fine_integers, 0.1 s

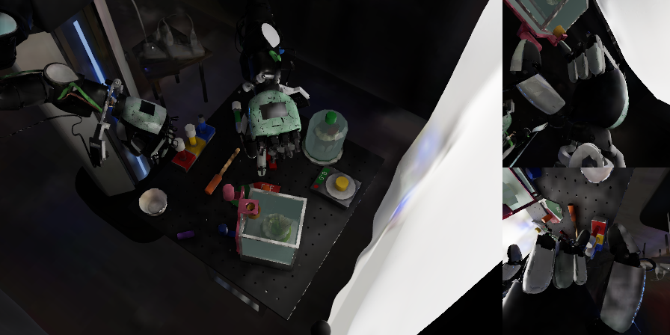R 254 -125 119, -12 24 -96, -87 -50 -2, 33, tips 42 103 68, 45 43 74, 24 75 5, 38 75 -8, 53 71 -22. L 499 -48 201, -16 -59 -79, 75 -59 29, 37, tips 20 -104 76, 22 -41 78, 16 -73 12, 32 -74 0, 49 -73 -10. Camera 724 -396 902, -28 41 -87, 82 57 0
25443,-12489,11889,-25759,14807,3375,3342,4200,10297,6798,4459,4323,7409,2425,7467,499,3764,7482,-844,5262,7121,-2185,49909,-4803,20109,23661,10209,-5381,3737,2050,-10422,7607,2198,-4133,7772,1609,-7335,1247,3219,-7403,14,4923,-7291,-1001

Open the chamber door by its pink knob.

25418,-12472,11892,-25762,14800,3380,3992,4204,10255,6790,4458,4350,7401,2425,7467,499,3764,7482,-844,5262,7121,-2185,48840,-8257,20024,24519,10269,-5264,4284,2054,-10404,7603,2202,-4192,7755,1609,-7335,1248,3219,-7403,14,4923,-7291,-1002
